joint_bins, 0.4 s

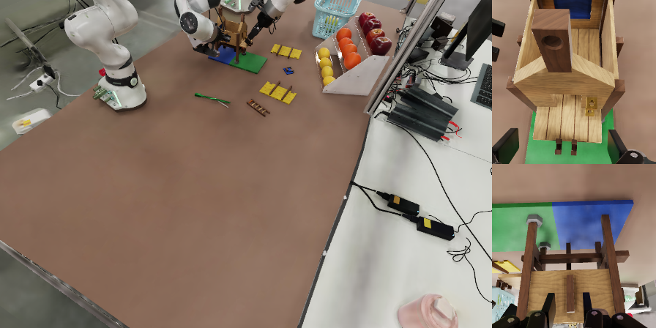R joints -10 -9 64 -155 117 136 37, 212 -76 157, -9 82 -57, -100 -9 2, 30. L joints -6 46 -52 -99 8 112 117, 307 23 137, -53 -8 -84, -11 99 -2, 89. Camera 861 -1141 862, -23 53 -82, 88 47 6

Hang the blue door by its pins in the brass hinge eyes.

127 127 129 128 128 127 129 85 127 127 129 129 127 127 128 255
